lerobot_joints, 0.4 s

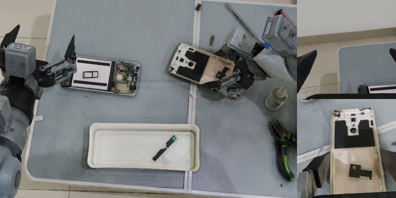R joints -17 42 -31 87 28 -32 -44, 519 -103 23, 21 58 -79, 94 -35 0, 71. L joints 78 -78 -31 -115 -10 24 5, 541 207 124, 95 -15 -27, -15 -99 0, 101. Camera 147 19 872, 34 0 -94, 3 -100 1
{"right_j1.pos": -17.3, "right_j2.pos": 42.3, "right_j3.pos": -31.1, "right_j4.pos": 87.5, "right_j5.pos": 27.8, "right_j6.pos": -32.5, "right_j7.pos": -44.2, "right_grip.pos": 70, "left_j1.pos": 77.7, "left_j2.pos": -78.4, "left_j3.pos": -31.4, "left_j4.pos": -115.0, "left_j5.pos": -9.8, "left_j6.pos": 24.4, "left_j7.pos": 4.8, "left_grip.pos": 100}

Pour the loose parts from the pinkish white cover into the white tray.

{"right_j1.pos": -8.9, "right_j2.pos": 42.5, "right_j3.pos": -35.8, "right_j4.pos": 85.3, "right_j5.pos": 24.6, "right_j6.pos": -25.9, "right_j7.pos": -56.8, "right_grip.pos": 52, "left_j1.pos": 77.7, "left_j2.pos": -78.4, "left_j3.pos": -31.4, "left_j4.pos": -115.0, "left_j5.pos": -9.8, "left_j6.pos": 24.4, "left_j7.pos": 4.8, "left_grip.pos": 100}
